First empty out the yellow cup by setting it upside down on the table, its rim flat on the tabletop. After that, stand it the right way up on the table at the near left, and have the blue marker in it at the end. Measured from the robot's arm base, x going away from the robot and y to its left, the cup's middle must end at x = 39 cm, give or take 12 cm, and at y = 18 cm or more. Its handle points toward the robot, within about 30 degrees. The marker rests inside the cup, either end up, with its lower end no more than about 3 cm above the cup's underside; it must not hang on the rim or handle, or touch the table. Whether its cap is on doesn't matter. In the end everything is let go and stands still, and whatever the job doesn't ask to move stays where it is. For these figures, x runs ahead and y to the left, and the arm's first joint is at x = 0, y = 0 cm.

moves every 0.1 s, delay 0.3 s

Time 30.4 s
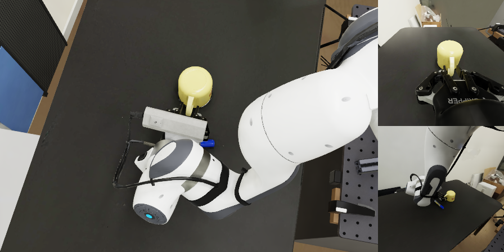C572 R499736339522552582597500474038e567615301

hold
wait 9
R500500500500500500462
R500500500500500500462
R500500500500500500465
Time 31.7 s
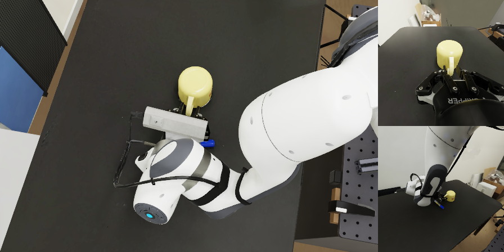C572 R499736339522553582597500474037e567614301

R500500500500500500475
R500500500500500500485
R500500500500500500487
R500500500500500500487
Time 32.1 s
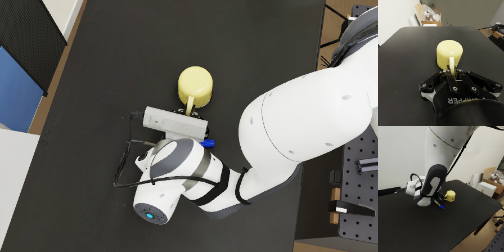C572 R499736339522553582597500474014e567614301

R500500500500500500487
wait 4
R500494500498500501490
R500489500495500501490
R500481501491500502490
R501474501487500503490
R503468502482500504490
R506466502478501504490
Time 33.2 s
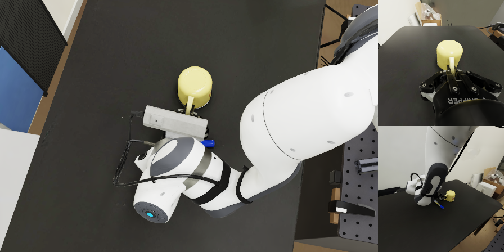C572 R498734339521556580597501475014e568610303

R509467503476501504490
R510469504474501505490
R511474504474500505490
R511478504474500505490
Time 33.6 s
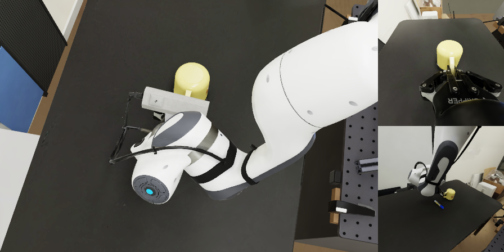C572 R497726339517571568597501474014e573599310

R511481504474500505490
R510483504474500505490
R508485505474499506490
R507486506474499506490
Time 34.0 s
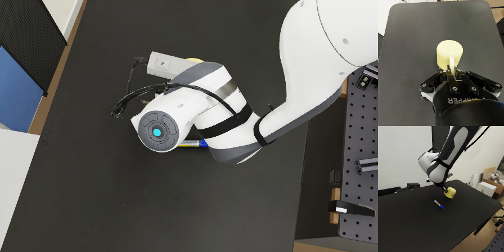C572 R498719341512587547596501473014e582586320

R506488507474499506490
R506489508474499506490
R504491509474499507490
R503493509475499507490
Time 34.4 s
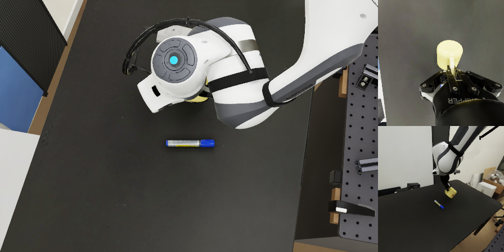C572 R499716343506597522596500472014e589580329

R503496510475499508490
R502498509475499508490
R501501509474499508490
R499502510474499508490
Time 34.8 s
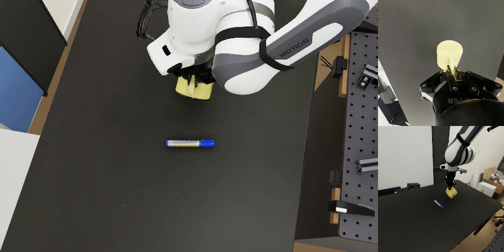C572 R501713347500600495596499471014e595577337

R498507509474498508490
R497511507474498508490
R494514504476498507490
R490514502479498506490
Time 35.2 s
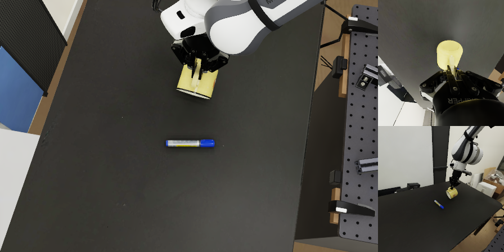C572 R504713352491595469596500471014e598577347

R486511499483498505490
R485509498486498505490
R484507497488498504490
R485506497489498504490
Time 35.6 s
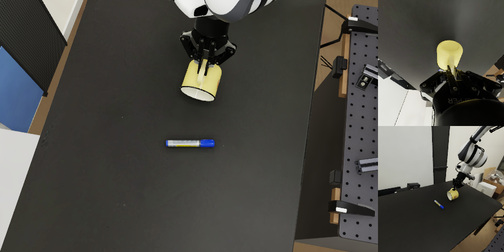C572 R506717354487589455596499471014e598580354

R486505497491499503490
R487505497492499503490
R487504496493499502490
R487503496494499502490
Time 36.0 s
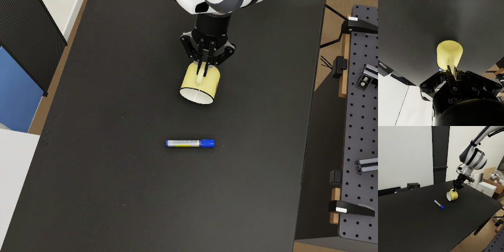C572 R506720354486585450596499471014e597583358

R488502496494498502490
R488502496494498502490
R489502497494499502490
R489502497495499502490
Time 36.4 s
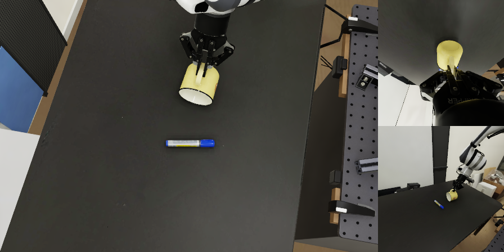C572 R505720354485585449596499471014e596584359

R490502498495499502490
R493501499497499501490
R496501500
hold
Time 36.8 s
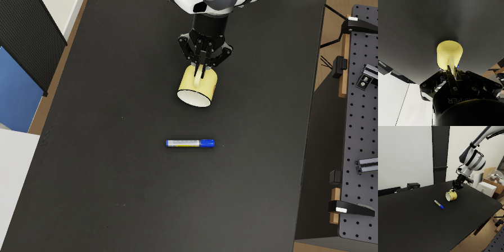C572 R503721353485583446596499472014e595585360

hold
hold
hold
hold
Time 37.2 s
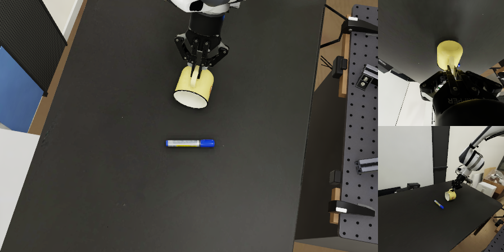C572 R502721353485582444596499472014e594586361

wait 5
R502497500503500499514
R502495500505500499513
R502493500510500497513
R502491501515500496505
R503492501521501494500
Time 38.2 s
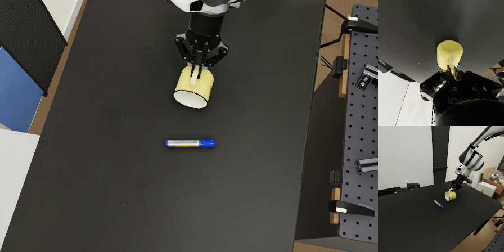C572 R502721353485582445596499473022e594586360

R504493501525501492500
R505494501528501492500
R505494502529502492500
R504494502529502493500
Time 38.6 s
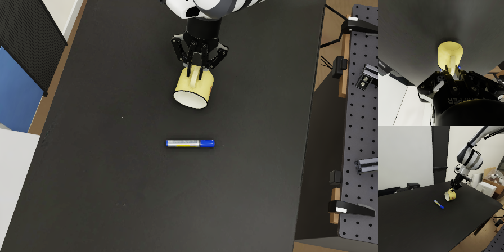C572 R501720353489589457596500474027e593584355

R504493503529503493500
R503493504528503494500
R502493504528503494500
R501493504528502495500
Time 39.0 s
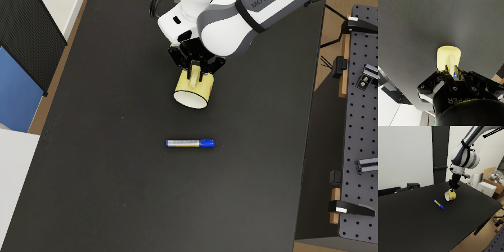C572 R502721352498598483597498475027e592581344

R500493504528502495500
R500493503528502494500
R499491504528503494500
R496491505528503494500
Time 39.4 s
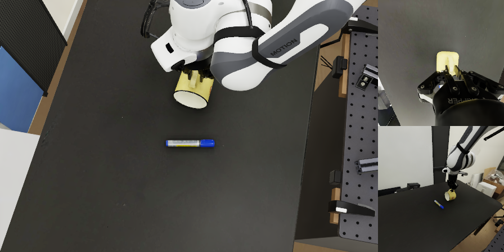C572 R503721352504599510597498475027e590580334

R493493506528502495500
R491496507529502495500
R489498507529502495500
R488499506529502495500
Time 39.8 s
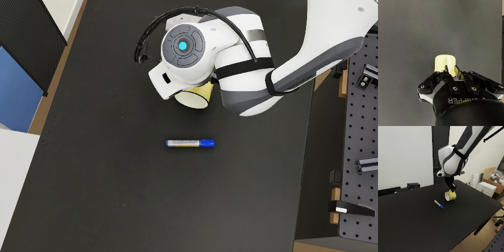C572 R505718352513591539597497474027e587581325

R487499506529501495500
R486498507530501496500
R486497507530500496500
R485497507530500497500
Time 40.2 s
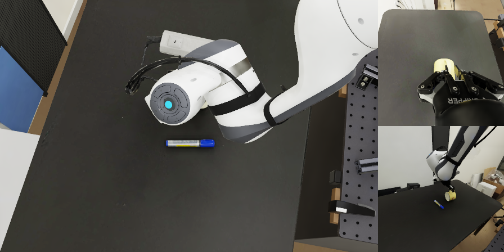C572 R506718352520579558596495473027e582586317

R485497506530500497500
R485499506530500497500
R484500505530499498500
R484502505527499499500
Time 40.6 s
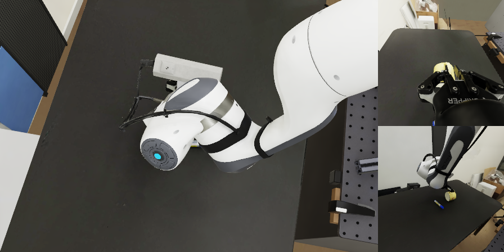C572 R507717353526556578596494472027e576596308

R484502504525498499500
R484501503520498500500
R484500503517498502500
R485498502512499503500
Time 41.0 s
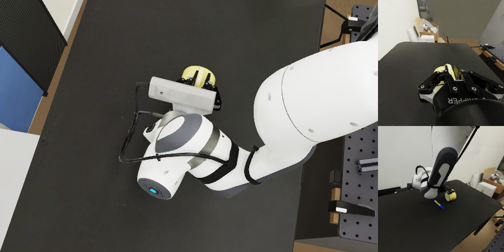C572 R507718354529537588596494471027e571606301

R486496502509499504500
R487495501506499505500
R488494501505498505500
R489494501505498505500
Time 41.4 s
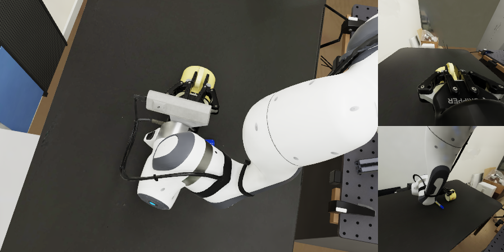C572 R506720354529527592596494471027e568613298

R490495500505498505500
R492496500504499504500
R495499499503499502500
R497500500
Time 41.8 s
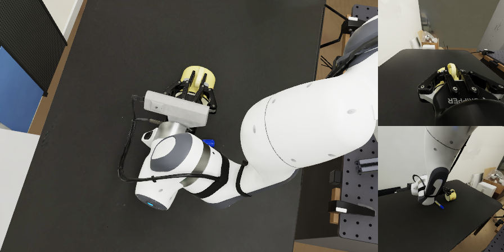C572 R504719354528526592596497472027e568615298

hold
hold
hold
hold
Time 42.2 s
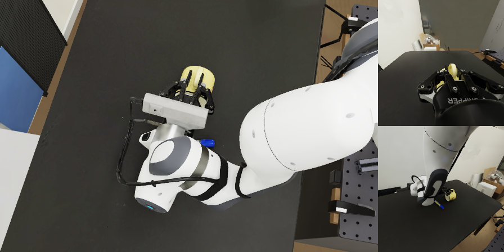C572 R503718354527524593596500473027e568616297

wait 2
R501499500499500500474
R501499500499500500474
R501499500499500500477
R501500500499500500487
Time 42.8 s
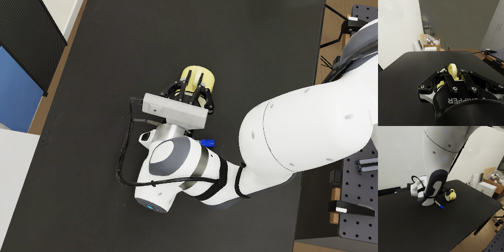C572 R502718354527524593596500472024e568616297

R501500500499500500487
R501500500499500500487
hold
hold
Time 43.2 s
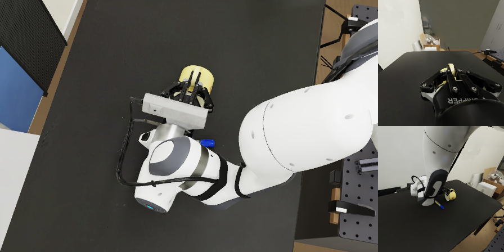C572 R502718354527524593596500472013e568615297

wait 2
R502496499497502500490
R502492499495503501490
R504487497492506502490
R507484496488509503490
R510482491484512504490
R512481486481514505490
R514482478479515507490
R515483473478516508490
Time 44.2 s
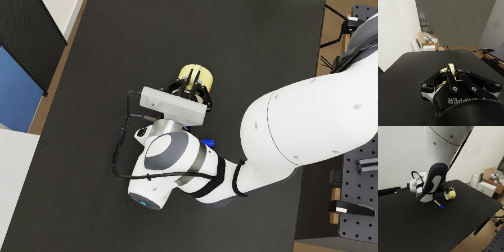C572 R502714353532531590594502466013e569611300

R516489466478516509490
R517495462478516510490
R518502457479516511490
R519506454480516513490
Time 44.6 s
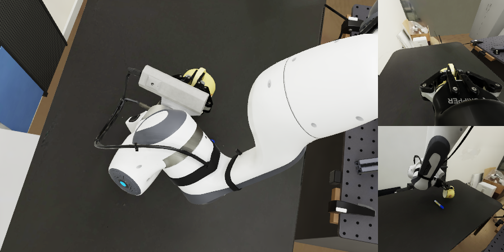C572 R505707347542550576587502451013e573602304

R519509451482516513490
R520509450483517514490
R516507462487513510490
R516507462488513511490
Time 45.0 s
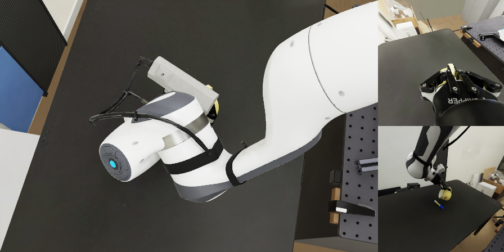C572 R509707334545568558579500439013e577594308

R516508460488513512490
R514508464489512510490
R515507461489512511490
R515508458489514512490
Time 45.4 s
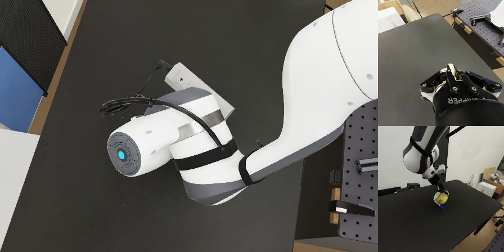C572 R513709322543579543571500429013e582588310

R514507462490513511490
R515507460490513512490
R514507458490513513490
R513506462491512512490
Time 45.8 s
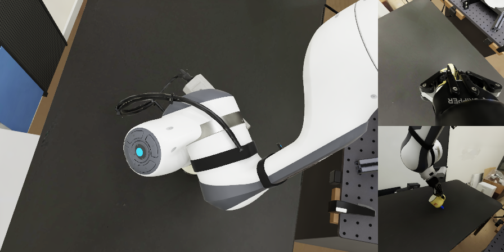C572 R516712309537588529561501421013e587582311

R514507460491513512490
R514508458491514514490
R512507463492512512490
R513510462493513513490
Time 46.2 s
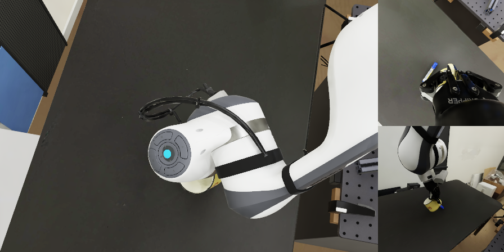C572 R519714299529594520554501416013e592579311

R512513460492514514490
R511512465493512512490
R511516465494513513490
R509519464494514514490
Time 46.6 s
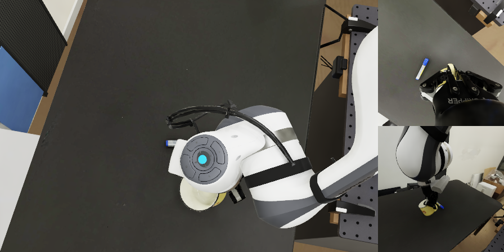C572 R522718286516598509542501409013e596576310

R507516470494512512490
R508518471495512513490
R505519474495512513490
R503519478496511512490
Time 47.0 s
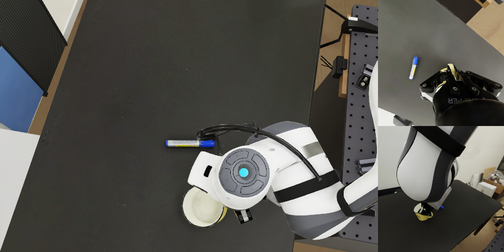C572 R524724276503600502532501405013e598575308

R501521483497510510490
R498521487498509509490
R496520490499507508490
R495516494500505507490
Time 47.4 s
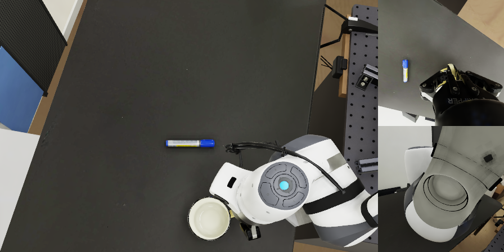C572 R527728269491600497521499402013e598576304

R495515495500504506490
R494513497500504505490
R494513497500504505490
R494512498501503504490
